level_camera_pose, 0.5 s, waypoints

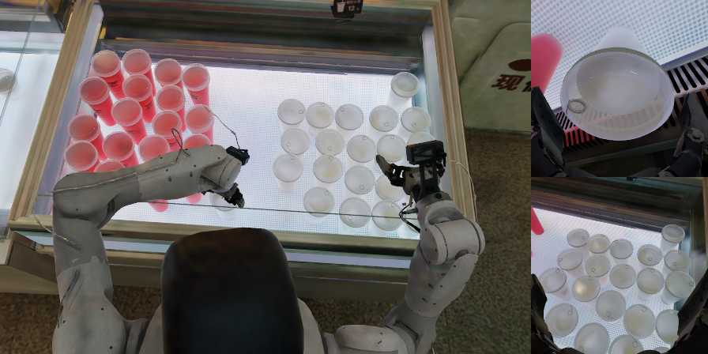R 330 881 443, -18 25 95, 98 -2 19, 126. L -104 1190 440, 1 100 4, 88 1 -48, 113. Camera 1331, 1 92 39, 100 -1 0
R582720361482525595598498519126 L474798360501600504588501452113

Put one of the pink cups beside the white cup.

L473773363502600504588500452114
